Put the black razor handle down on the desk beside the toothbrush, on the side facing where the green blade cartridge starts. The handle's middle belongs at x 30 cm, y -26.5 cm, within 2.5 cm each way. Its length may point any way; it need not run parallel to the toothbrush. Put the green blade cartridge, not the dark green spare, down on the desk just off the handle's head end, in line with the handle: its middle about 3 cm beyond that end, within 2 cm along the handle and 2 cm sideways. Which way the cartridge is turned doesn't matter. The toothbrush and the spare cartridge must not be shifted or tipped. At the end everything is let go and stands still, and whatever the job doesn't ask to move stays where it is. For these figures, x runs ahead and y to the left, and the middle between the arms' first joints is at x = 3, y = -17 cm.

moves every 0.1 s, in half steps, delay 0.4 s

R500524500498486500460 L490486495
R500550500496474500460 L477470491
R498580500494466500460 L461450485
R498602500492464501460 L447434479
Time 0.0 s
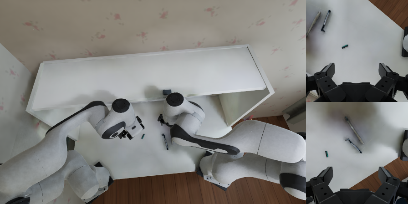C562 R517733332500600498586499450085e618647273 L463734327499600500426499433085e376649245

R500606500492466501469 L440430478
R500608500494466500478 L436426478
R498606502494464500488 L432426478
R498600502494466500500 L434432478
R500602502494466500500 L434432478
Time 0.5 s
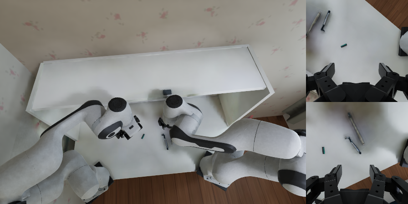C562 R517744331500600495594498465043e616646276 L459727325500600500426500432085e373651242

R500606502494466500500 L434432478
R500602502496468500500 L437434480
R498606502494468500500 L443444484
R498608502494466500500 L451452485
R498604502494468500500 L457462489
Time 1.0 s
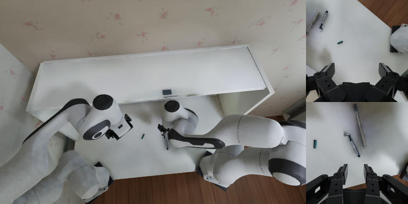C562 R517761331501600492599498485031e607642284 L449714321500600501426500432085e366658235

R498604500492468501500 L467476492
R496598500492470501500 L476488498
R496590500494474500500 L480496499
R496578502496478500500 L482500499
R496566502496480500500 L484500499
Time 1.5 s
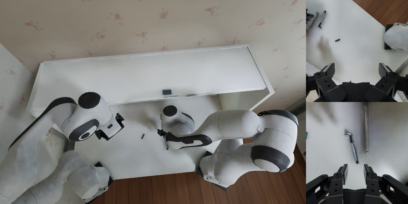C562 R517778332502599490600498505031e593640292 L443705318501600501426501432085e363662231

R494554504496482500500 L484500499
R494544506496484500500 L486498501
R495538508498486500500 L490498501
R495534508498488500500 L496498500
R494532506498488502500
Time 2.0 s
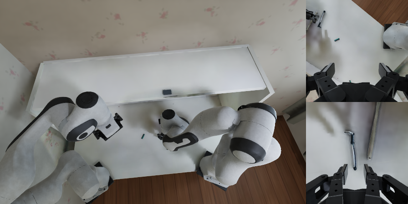C562 R517791331504599487598499519031e580641298 L442705318500600501426500433085e362662231

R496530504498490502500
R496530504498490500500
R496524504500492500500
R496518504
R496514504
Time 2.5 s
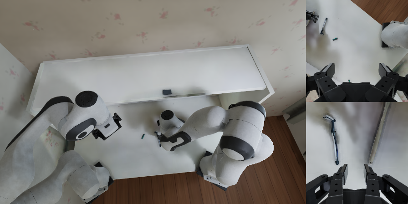C562 R516795331504599486596500527031e573642300 L441704318499600500426499433085e363662231

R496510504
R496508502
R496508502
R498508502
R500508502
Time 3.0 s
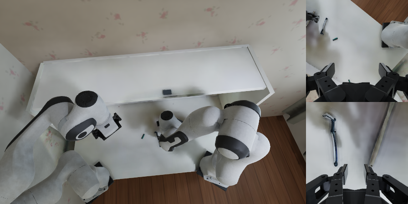C562 R517797331505599486596499530031e570643301 L441704318499600500426499433085e363662231

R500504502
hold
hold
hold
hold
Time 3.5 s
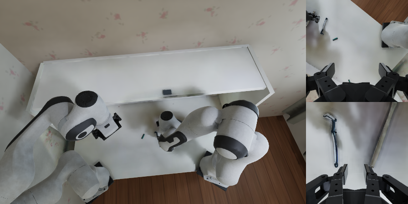C562 R516798332505599486595500530031e569643301 L441704318499600500426499433085e363662231

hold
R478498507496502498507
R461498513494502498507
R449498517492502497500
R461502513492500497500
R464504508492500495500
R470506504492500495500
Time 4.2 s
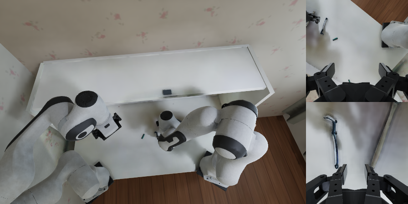C562 R514798333504599486596501529038e567644301 L441704318499600500425499433085e363662231

R472504502492500495500
R474504502492500495500
R476504500492500497500
R478502497492500497500
R480502497492500497500
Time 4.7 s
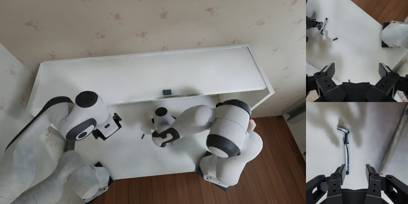C562 R507798336504598483596501528038e562645303 L441704318499600500425499433085e363662231

R480502497494498496500
R486500497494498496500
R492500495494500496500
R497500492494500496500
R499500490494500496500
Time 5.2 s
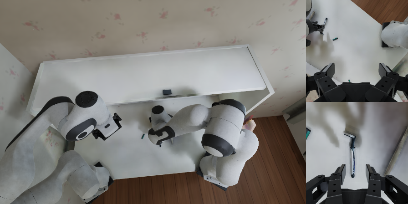C562 R503798337505598481596501528038e559647304 L441704318499600500425499433085e363662231

R499500490
R499500492
R500500494
hold
hold
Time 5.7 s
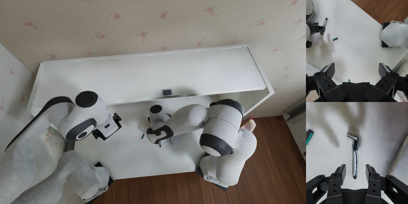C562 R502798337506598480596500529038e558647304 L441704318499600500425499433085e363662231

hold
hold
hold
hold
R498504500
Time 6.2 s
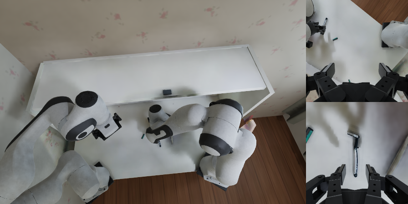C562 R502798337507597478596500529038e557648304 L441704318499600500425499433085e363662231

R496510502
R496514502
R496520502502502500500
R496522504
R496522506
R495524508
R495524508
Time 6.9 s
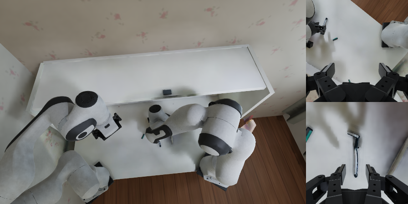C562 R502799336507597477596500528038e556648305 L441704318499600500425499433085e363662231

R495524508
R497524508
R497524508
R497524508
R495520510
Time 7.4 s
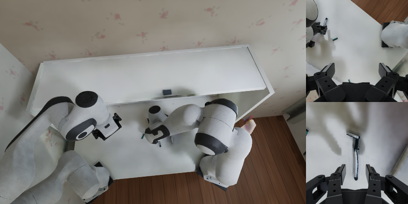C562 R502803336508597477596499528038e553650306 L441704318499600500425499433085e363662231

R495518510
R495516510
R497514508
R497514508
R497512508
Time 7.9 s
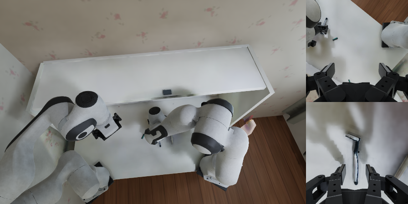C562 R502806336508597477596499528038e551651307 L441704318499600500426499433085e363662231

R497512508
R497512510
R497512510
R500500500500500500500
hold
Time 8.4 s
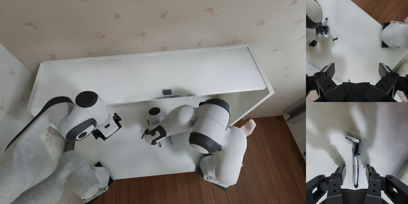C562 R502808336508597477596499528038e549652307 L441704318499600500426499433085e363662231

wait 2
R500496500
R500492500
R500492500500500500461
R500492500500500500461
R502494502500500500466
R506494502500500500475
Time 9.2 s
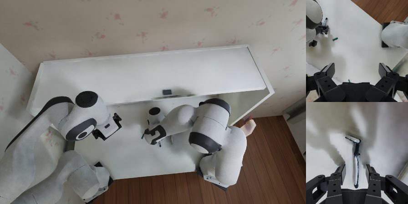C562 R502808336508597476596499528038e549652308 L441704318499600500426499433085e363662231

R508496501500500500484
R508496501502500500490
R508496499502500500490
R506496500502500500490
R506496500
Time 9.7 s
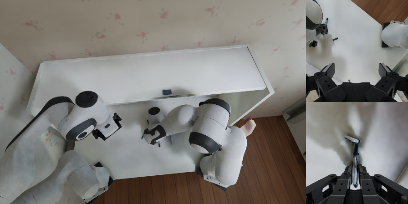C562 R501807336507597476596500528010e549652307 L441704318499600500426499433085e363662231

R506496500
R504496502
R500496504
R498484504
R496474504
R496454502
R498436498
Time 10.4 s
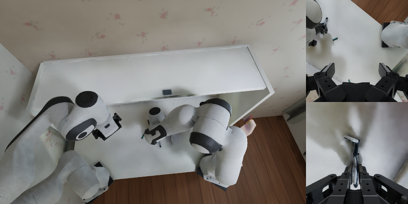C562 R502807335508597476596499528010e551652307 L441704318499600500426499433085e363662231

R500446494
R499462490
R501482490
R501496490
R501502492
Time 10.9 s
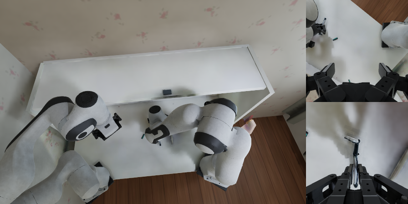C562 R502800337507597477596500528010e554649306 L441704318499600500426499433085e363662231

R498502496
hold
R498502504
R498502504
R496502504
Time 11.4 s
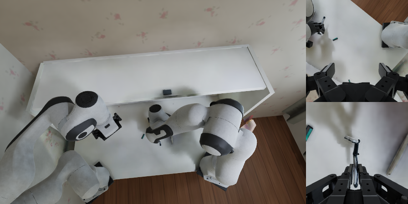C562 R502798335507597477596500528010e558647305 L441704318499600500426499433085e363662231

R496502504
R496502502
R496502502
R496502502
R498502502
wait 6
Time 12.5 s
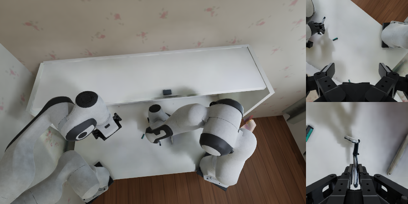C562 R502798336507597477596500528010e558647305 L441704318499600500426499433085e363662231

hold
R523496519500508500490
R544494535500516500490
R559492544502522500490
R552490533500518502490
R543500521502516502490
R533508512502512504490
R529514508502512504490
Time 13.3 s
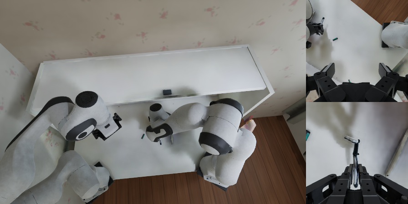C562 R505798340507597476597499523010e558648306 L441704318499600500426499433085e363662231

R525518508504512506490
R521518511504510506490
R519520511504508506490
R517518509502508506490
R511520507502506504490
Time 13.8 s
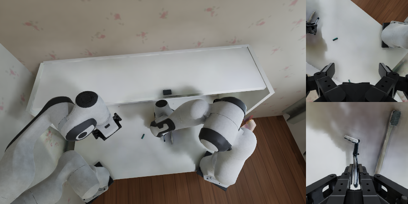C562 R512800344506597476599498515010e559648308 L441704318499600500426499433085e363662231

R508522503502504504490
R504522502504502504490
R500518502504502506490
R498512502504502506490
R498508500502500506490
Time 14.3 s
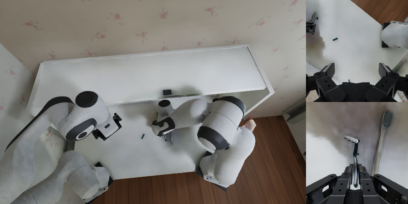C562 R514802345505597476599498511010e558648309 L441704318499600500426499433085e363662231

R496504498
R496504498
R496504498
R498504498
R502504498
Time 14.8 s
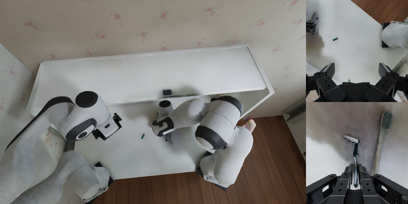C562 R515804346505597476599498511010e557649309 L441704318499600500426499433085e363662231

R504502498
hold
hold
hold
hold
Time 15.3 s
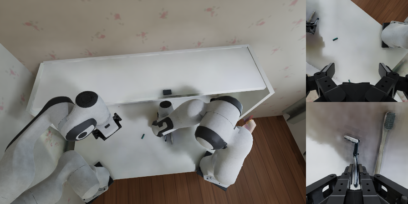C562 R514805345503597477599500511010e557649309 L441704318499600500426499433085e363662231

hold
R498502500
R498508500
R500508500500502500521
R500508502500500500521
R502506502500500498520
R502506502500500498511
R500504502
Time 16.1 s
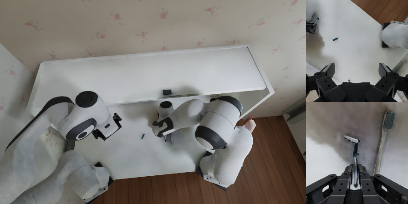C562 R514805345502597477599500511011e557649310 L441704318499600500426499433085e363662231

R500504502
R500504502
hold
hold
hold
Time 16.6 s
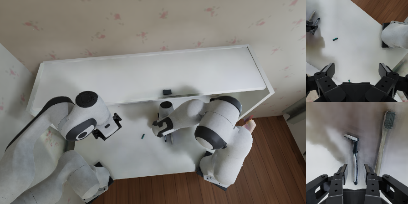C562 R514805345502597477599500511031e556649310 L441704318499600500426499433085e363662231

R496500502
hold
R498482500
R500466500
R494440500
R488418499
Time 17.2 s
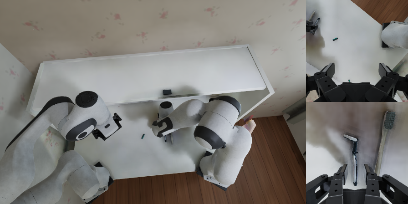C562 R514806345503597477599500511031e556649310 L441704318499600500426499433085e363662231

R460422501504494504507
R436436500507488508507
R418454499511482509500
R439474494506486506500
R434486498508486503500
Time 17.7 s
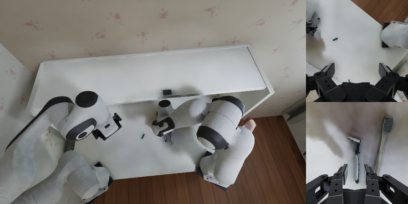C562 R511799348503598479599500512034e559648308 L441704318499600500426499433085e363662231

R430494505510484505500
R415498514514482505500
R431502511512486505500
R427506513512484505500
R423506517512482505500
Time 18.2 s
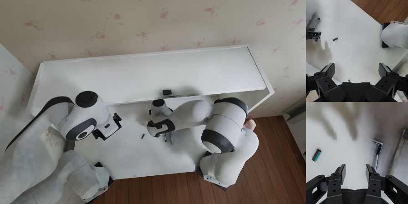C562 R498793348499599485597505522038e560647306 L441704318499600500426499433085e363662231

R411504522514480507500
R429504517512484505500
R425506521512482505500
R421506525512480507500
R412506532514478507500
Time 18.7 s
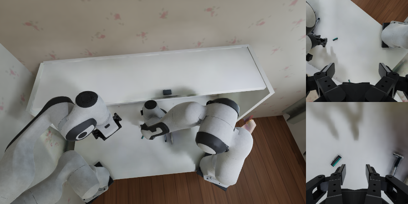C562 R484793351495600492594507532038e554650306 L441704318499600500426499433085e363662231

R430504527512482505500
R426506529512480505500
R422508533514478507500
R410506538517476509500
R430506531512482507500
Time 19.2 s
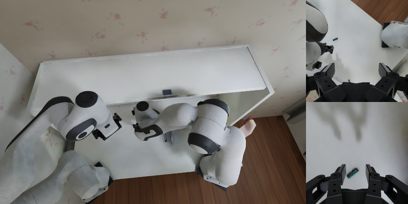C562 R469793355491600499590508542038e547654308 L441704318499600500426499433085e363662231

R426508533512480507500
R422508537512478507500
R411506544517476509500
R428506537512482507500
R427508541512482507500
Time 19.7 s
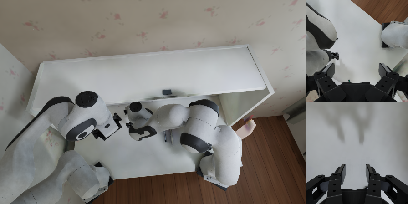C562 R456794360486599505585509552038e540659309 L441704318499600500426499433085e363662231

R423508545512480507500
R411506550517476509500
R429504543512480507500
R425506543512480507500
R421506545515480509500
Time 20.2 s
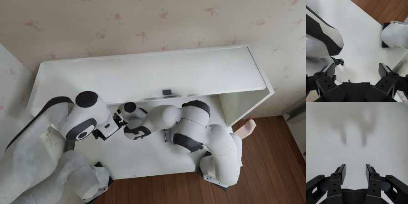C562 R443796365481598511578508562038e534666312 L441704318499600500426499433085e363662231

R409506552517476511500
R427504543513482509500
R425506545512480507500
R419506549515478509500
R409504556517476509500
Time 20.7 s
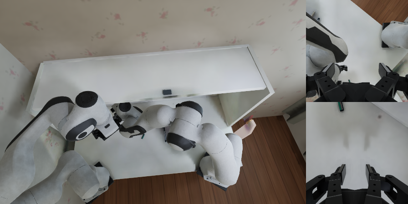C562 R430797372475595517570506571038e528673315 L441704318499600500426499433085e363662231

R425502545513482509500
R421504547513480509500
R421504547515480509500
R419502549515480509500
R423502547515480509500
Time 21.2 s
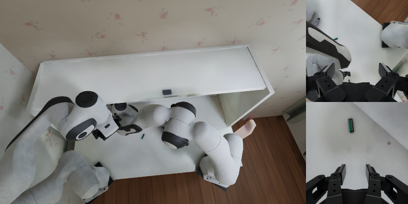C562 R418798380468593520562504579038e523683319 L441704318499600500426499433085e363662231

R442500534511486507500
R450500529506490506500
R456496525504494504500
R457494523504494502500
R463494520502494500500
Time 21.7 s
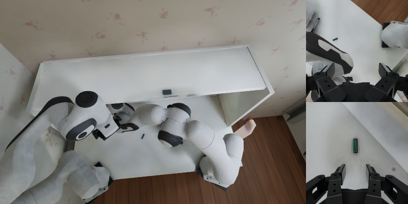C562 R407800386462590523554501584038e520693323 L441704318499600500426499433085e363662231

R467494518
R471494518
R473494516
R475494516
R477494512
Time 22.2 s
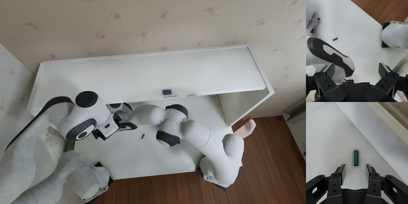C562 R401801390460588524553501585038e518700325 L441704318499600500426499433085e363662231

R483494509
R488492505
R492492503
R494490502
R494490502
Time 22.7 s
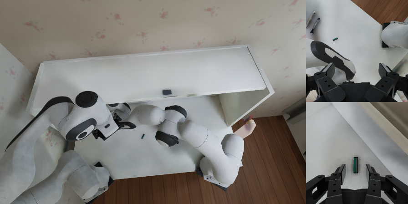C562 R398801392460588524552501585038e518705326 L441704318499600500426499433085e363662231

R496492500
R500498500
hold
R502504498
hold
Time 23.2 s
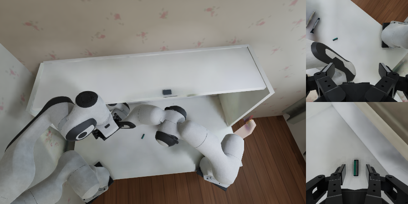C562 R397800392460589523551500586038e517706326 L441704318499600500426499433085e363662231

hold
hold
hold
hold
R496502502
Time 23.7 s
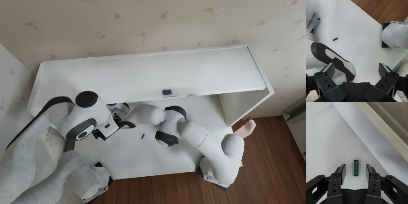C562 R397800392460589523551500586038e517707326 L441704318499600500426499433085e363662231

R492506505502502500500
R492508507
R490512507500504500500
R491516509
R491516509
R493518509500506500500
R492520507500508500500
R494518506500508500500
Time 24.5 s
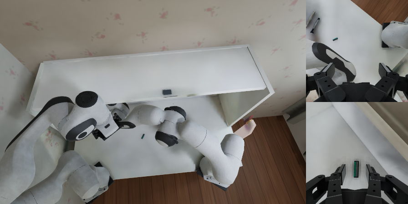C562 R396801393460589523551500586038e517709327 L441704318499600500426499433085e363662231

R494518506502506500500
R496518506
R498516506
R498514506
R498512506
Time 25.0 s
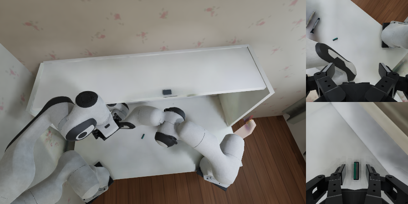C562 R395805393460589523551501586038e517712327 L441704318499600500426500433085e363662231

R496510506
R496508506502506500500
R498508506502506500500
R498512506
R500514504
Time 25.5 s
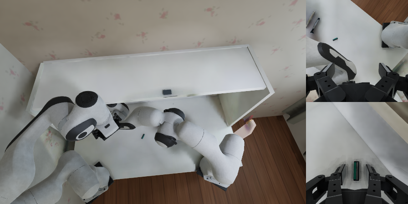C562 R395807393461589523551501586038e516715327 L441704318499600500426500433085e363662231

R500516504
R502518504
R500500500500500500500
hold
hold
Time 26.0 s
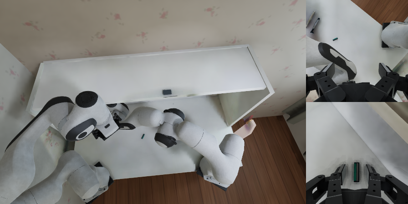C562 R395807393460589523552501586038e516716327 L441704318499600500426499433085e363662231

hold
R500498500
hold
R500498500500500500461
R500498500500500500461
R500498500500500500466
R500500496500500500475
R500500496500500500484
R500500496500500500490
R500500496500500500490
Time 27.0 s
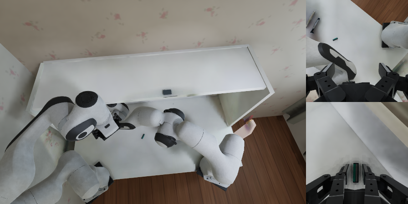C562 R395807394460589524552501585015e516716327 L441704318499600500426500433085e363662231

R502500496500500500490
R502500498
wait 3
R502488500
R502476500
R502454500
R502432500
R504440500
R508458497
R510480497
R512494497
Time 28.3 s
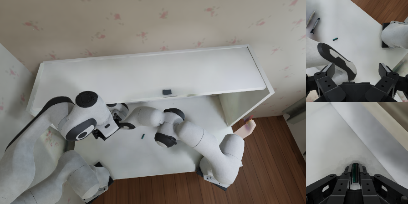C562 R394803393459588524552501586010e517714327 L441704318499600500426500433085e363662231

R510498497
R508498499
R506494500
R504492500
R502494502
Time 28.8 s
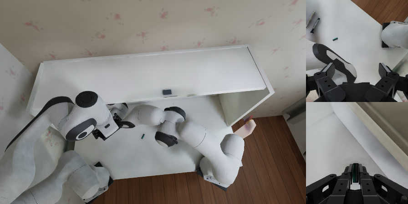C562 R394799393459588524552501586010e517709327 L441704318499600500426500433085e363662231

hold
hold
hold
hold
hold
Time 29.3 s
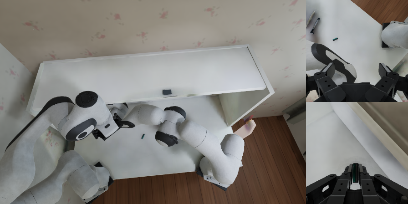C562 R395798393460589523552501586010e517708326 L441704318499600500426500433085e363662231

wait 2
R526500492500512500490
R551500485500522500490
R579496475502526500490
R596490468502528500490
R608486463502528500490
